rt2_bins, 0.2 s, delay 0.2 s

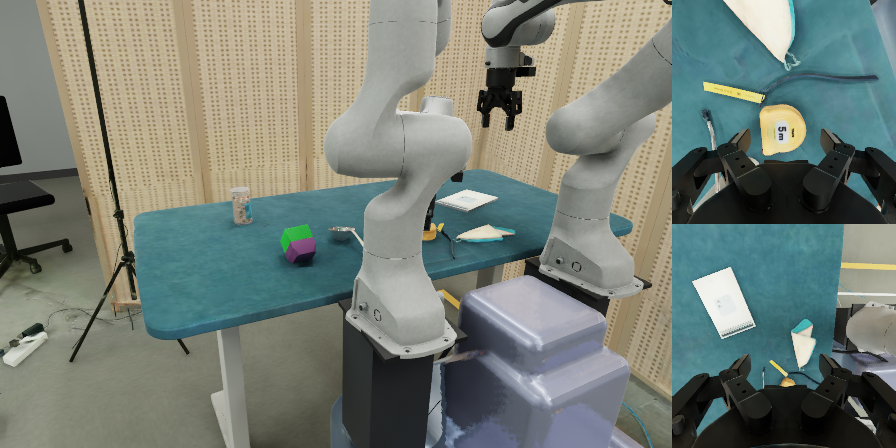R 317 -255 285, -6 -1 -100, -100 -2 6, 85. L 281 -16 47, 0 2 -100, -86 51 1, 85. Camera -679 653 500, 86 -36 -37, -39 -92 0

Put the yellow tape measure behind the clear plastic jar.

0 128 128 128 128 128 128 0 128 128 127 128 128 128 0
